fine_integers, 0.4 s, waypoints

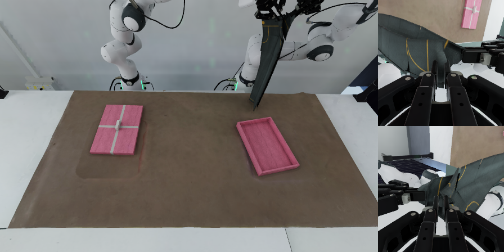R 249 340 541, -8 77 -64, 5 -64 -77, 11. L 237 403 544, 6 -64 -77, 9 -76 64, 12. Camera 1056 -56 894, -58 4 -81, 2 100 3
24888,33965,54098,-22635,-950,594,1138,23675,40332,54424,24401,1337,372,1162

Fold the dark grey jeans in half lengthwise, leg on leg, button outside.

24695,33425,54255,-22705,-965,468,26,24308,40428,54741,24548,1105,431,0
